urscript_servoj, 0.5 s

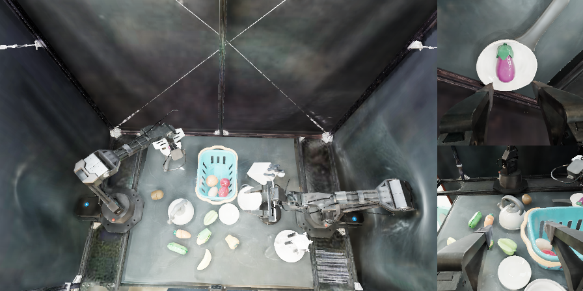R joints 1 -36 59 6 -11 -6, 0 -108 268, 0 98 -19, 100 0 0, 63. L joints 49 6 17 12 67 104, 311 252 112, 13 11 -99, -52 85 3, 46. Camera -213 -3 1241, 42 1 -91, 2 -100 0
servoj([0.0175, -0.6341, 1.0238, 0.1054, -0.1978, -0.0989]) # right
rq_move(1) # right
servoj([0.8501, 0.1013, 0.2903, 0.2072, 1.1706, 1.8067]) # left
rq_move(67) # left

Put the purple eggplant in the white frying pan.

rq_move(0) # right
servoj([0.8424, 0.0922, 0.2844, 0.2061, 1.1692, 1.8147]) # left
rq_move(65) # left
